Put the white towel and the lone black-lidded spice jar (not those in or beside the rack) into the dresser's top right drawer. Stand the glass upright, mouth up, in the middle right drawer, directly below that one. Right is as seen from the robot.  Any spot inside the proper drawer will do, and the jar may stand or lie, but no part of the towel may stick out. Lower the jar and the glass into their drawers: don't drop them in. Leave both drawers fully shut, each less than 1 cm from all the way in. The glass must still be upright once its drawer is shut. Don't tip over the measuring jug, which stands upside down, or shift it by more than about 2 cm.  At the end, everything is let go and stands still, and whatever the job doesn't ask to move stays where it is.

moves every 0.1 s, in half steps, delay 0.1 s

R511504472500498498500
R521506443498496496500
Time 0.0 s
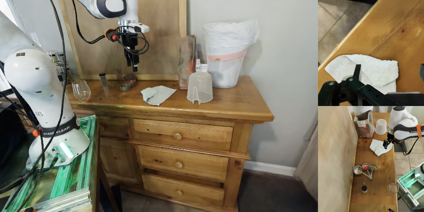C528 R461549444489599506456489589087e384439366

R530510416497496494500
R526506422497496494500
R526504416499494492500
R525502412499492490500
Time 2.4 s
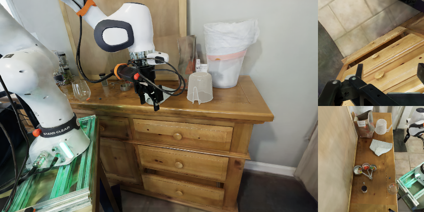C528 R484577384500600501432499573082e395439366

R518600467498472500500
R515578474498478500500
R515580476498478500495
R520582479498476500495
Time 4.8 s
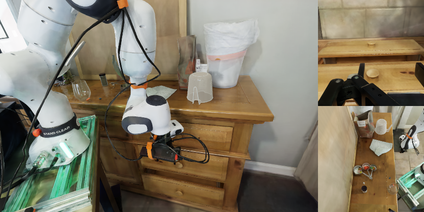C528 R495645379503599513405499532076e469479360

R536580544529496486500
R531566534523496489500
R531572536525498489500
R534574544527498489500
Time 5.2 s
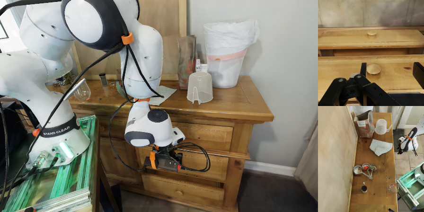C528 R497655384506597525405498531072e473493348

R537576550530498486500
R533566540527500487500
R531560534525500487500
R528552531521500487500
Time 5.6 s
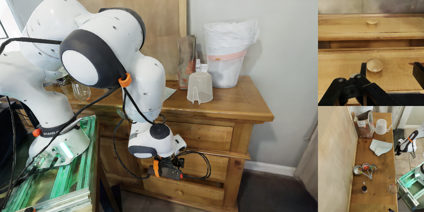C528 R500666390510592538405498530072e472509337

R528544531519500488500
R526536529517498490500
R523530525513498490500
R521524520511498493500
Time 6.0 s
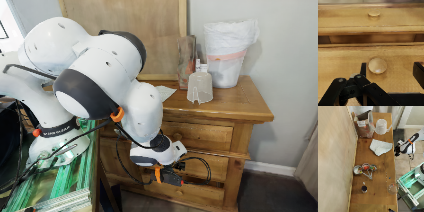C528 R503673394513589544405499531072e470521330

R516520516509498495500
R514516514509498495500
R512514513509496495500
R510514513509496495500
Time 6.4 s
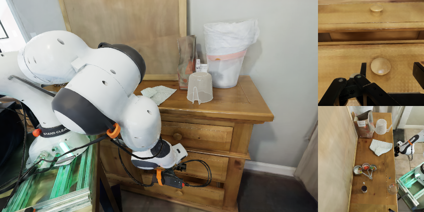C528 R504676396515587547405500531072e468527327

R509510511508496497500
R507506507506496497500
R507500505504496498500
R505496505
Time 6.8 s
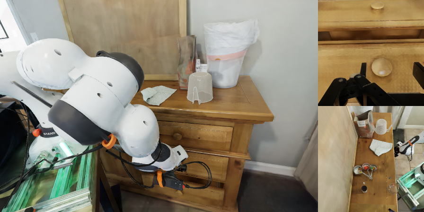C528 R505678396516586549405500532072e466530326

R502494504
R502494504
R500496502
hold
